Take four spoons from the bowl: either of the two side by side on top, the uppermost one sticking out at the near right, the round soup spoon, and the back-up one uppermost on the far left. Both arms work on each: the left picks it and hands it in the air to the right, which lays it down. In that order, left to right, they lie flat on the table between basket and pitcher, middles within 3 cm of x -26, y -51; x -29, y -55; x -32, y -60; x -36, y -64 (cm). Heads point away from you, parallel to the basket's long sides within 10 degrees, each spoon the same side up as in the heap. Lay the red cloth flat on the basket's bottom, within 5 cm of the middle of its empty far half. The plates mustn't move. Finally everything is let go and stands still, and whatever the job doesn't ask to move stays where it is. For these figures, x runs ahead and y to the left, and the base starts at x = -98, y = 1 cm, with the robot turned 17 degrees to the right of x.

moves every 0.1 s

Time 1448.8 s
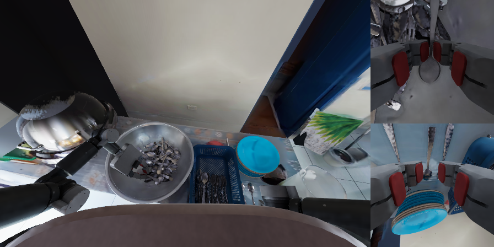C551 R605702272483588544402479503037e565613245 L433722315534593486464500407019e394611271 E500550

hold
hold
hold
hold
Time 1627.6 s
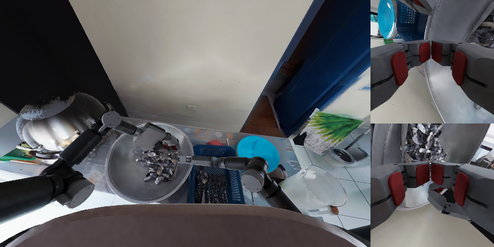C551 R491680323428562531432429481004e589627237 L488679342571571506432570480009e399606278 E500550

R509493498500500500530 L500500500500501500524
R510492498500500500509 L500500500501500500507
R510491497
R508493497
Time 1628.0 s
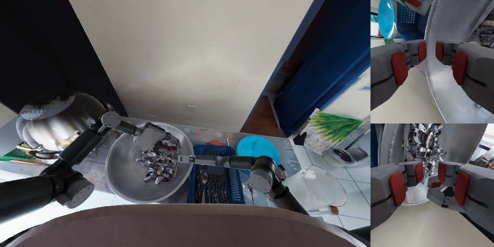C551 R495676323428562531432429481034e592627236 L488679342571571506431570481028e399606278 E500550

R509493498 L500500500500500500506
R510492498
R511491498
R511491497 L500500500500500500506
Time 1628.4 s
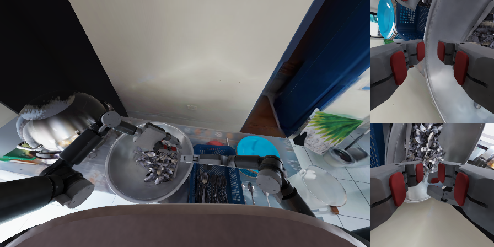C551 R499672322428562531432429481032e594628236 L488679342570571506431570481032e399606278 E500550

R508494498
R508494498 L498503499501501500536
R510492497500500500506 L495506498502502501540
R510491497 L494508497503502502512
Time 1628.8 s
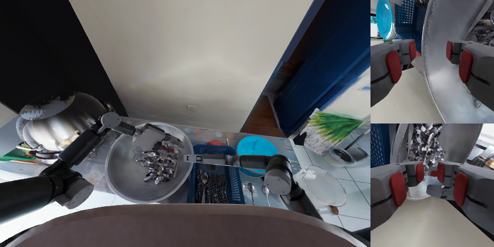C551 R503669321428562531432429481030e597628235 L487680342570571507430570483065e398607277 E500550

R511491498 L494508497503502503500
R508494498500500500506 L496506497502502502500
R508493498 L496506498503502502500
R510492498 L495507497503502502500
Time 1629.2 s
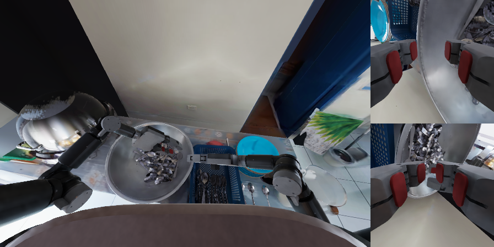C551 R507666319428562531432429481031e599628235 L485683341568573508428568489066e397609275 E500550

R511492498 L495508497502502502505
R511491497 L494508497503502502500
R508493498 L495506497503502502500
R503497499 L494508497503503502506
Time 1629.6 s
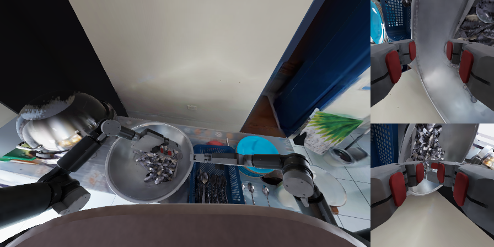C551 R511663319428562531432429481034e601628236 L483686339566575509425566494067e396611273 E500550

L494509497503503502500
L493509496503502503500
L494507497503502503507
L495507497502502502500
